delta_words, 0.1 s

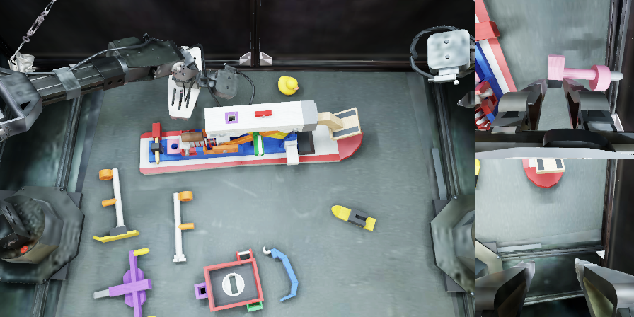R 336 564 323, -9 98 19, 5 -19 98, 39. L -142 794 444, 2 99 17, 14 -17 98, 20. Camera 849, -4 94 35, 100 4 0

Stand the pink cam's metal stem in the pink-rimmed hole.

R right 0 L right 7 up 64 away 5 tipaway 1 tipright 1 close 20
